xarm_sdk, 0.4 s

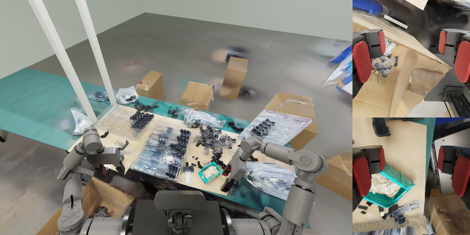R 361 -360 98, -9 17 -98, -94 30 14, 106. L 380 432 157, -1 -1 -100, 1 -100 1, 106. Camera -116 28 1238, 70 -2 -71, 0 -100 3
right.set_servo_cartesian([361.0, -360.0, 98.4, 171.7, 7.7, -108.9])
right.set_gripper_position(850)
left.set_servo_cartesian([380.3, 431.9, 156.9, 179.3, 0.6, 0.7])
left.set_gripper_position(850)

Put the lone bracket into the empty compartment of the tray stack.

right.set_servo_cartesian([373.0, -398.9, 100.4, 171.7, 8.0, -106.2])
left.set_servo_cartesian([378.1, 431.7, 155.7, 179.3, 0.6, 0.7])
